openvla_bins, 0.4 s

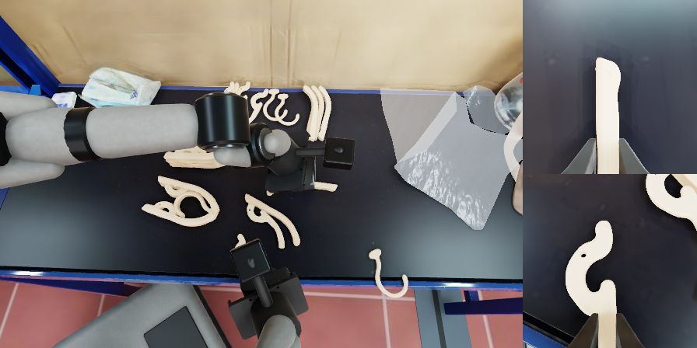R -10 157 518, -25 -31 92, 92 -37 12, 9. L 87 15 578, 52 42 74, -16 90 -39, 11. Camera 550, -3 -41 -91

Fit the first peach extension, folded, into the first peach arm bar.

129 121 95 140 106 147 0 124 114 90 118 159 127 0
